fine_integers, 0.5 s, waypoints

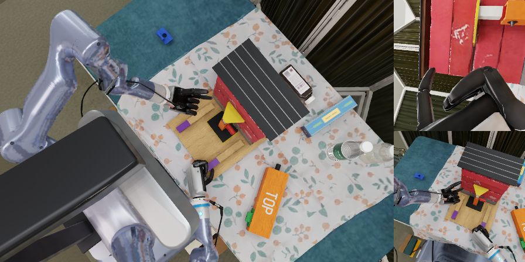R 309 -77 19, 65 -2 -76, 2 100 0, 23, tips -36 72 128, -36 118 134, -33 84 80, -50 84 71, -68 90 65. L 439 107 177, 95 -24 17, 15 -9 -98, 78, tips 47 44 130, 50 137 139, 39 83 80, 54 85 69, 70 91 59. Camera 247 -77 1108, 10 12 -99, 78 -62 0
30860,-7651,1880,290,24396,-111,2308,-3600,7221,12789,-3612,11798,13444,-3325,8404,7966,-4981,8417,7135,-6765,8982,6467,43867,10666,17707,-10064,12282,-15217,7792,4669,4356,13000,4954,13742,13944,3939,8326,7980,5402,8475,6857,6995,9134,5903

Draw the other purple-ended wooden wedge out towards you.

30866,-7576,1907,272,24413,-88,0,-3599,7215,12791,-3610,11780,13438,-3321,8405,7958,-4976,8418,7125,-6765,8982,6467,44825,13395,14833,-10934,12749,-13730,7535,4669,4350,12999,4954,13747,13944,3939,8326,7980,5403,8475,6858,6998,9134,5907
